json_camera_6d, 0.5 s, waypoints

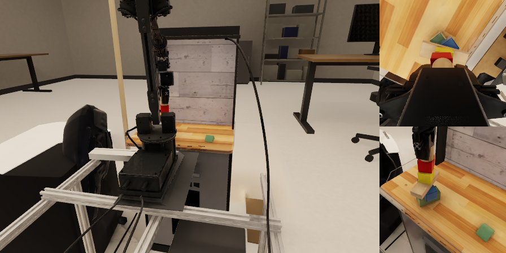R -93 -98 803, 1 94 35, 31 33 -89, 28. Camera 341, -1 -94 -35
{"arm": {"position": [-0.093, -0.098, 0.803], "rotation": [0.951, -0.121, 0.283, 0.308, 0.330, -0.892], "gripper": 0.028}}

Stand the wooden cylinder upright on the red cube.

{"arm": {"position": [-0.093, -0.098, 0.804], "rotation": [0.951, -0.122, 0.284, 0.309, 0.333, -0.891], "gripper": 0.044}}
